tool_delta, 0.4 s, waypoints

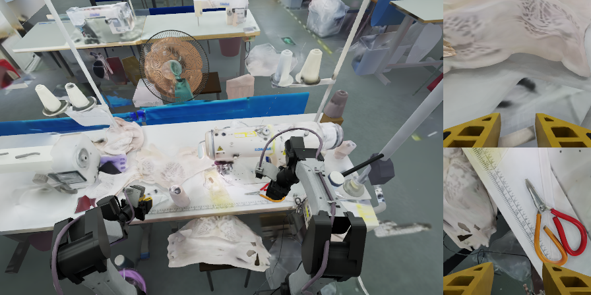R 168 718 399, -31 94 15, 43 0 90, 37. L -330 837 426, 31 47 83, 94 -1 -35, 25. Camera 871, -1 77 64, 100 2 0

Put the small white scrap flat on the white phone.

R500500500500500500499 L490500505500501501496
